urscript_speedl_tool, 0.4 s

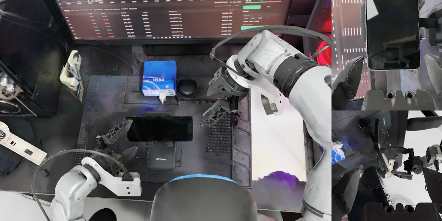R 11 635 269, -57 79 -23, -17 -39 -90, 83. L -162 727 243, 58 33 74, -4 92 -39, 83. Camera 856, -11 92 38, 99 11 0

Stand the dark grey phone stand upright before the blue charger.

speedl(in_tool([0.000, 0.000, 0.000, 0.00, 0.00, 0.00]), a=5) # right
rq_move(0) # right
speedl(in_tool([0.005, -0.001, -0.032, 0.00, 0.00, 0.00]), a=5) # left
rq_move(0) # left
